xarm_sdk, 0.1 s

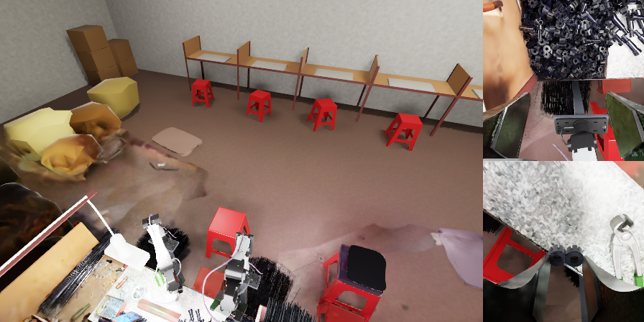R 232 -19 59, 23 23 -95, 62 -78 -4, 36. L 279 351 310, 51 1 -86, -3 -100 -3, 87. Camera 534 513 1500, -69 -28 -67, -38 93 0
right.set_servo_cartesian([232.2, -19.3, 59.3, -177.8, -18.8, 37.7])
right.set_gripper_position(353)
left.set_servo_cartesian([278.5, 351.3, 310.2, -178.2, -30.4, -2.4])
left.set_gripper_position(850)

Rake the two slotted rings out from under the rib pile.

right.set_servo_cartesian([240.0, 21.5, 68.5, -179.8, -20.5, 34.9])
right.set_gripper_position(0)
left.set_servo_cartesian([278.4, 351.3, 310.3, -178.2, -30.4, -2.5])
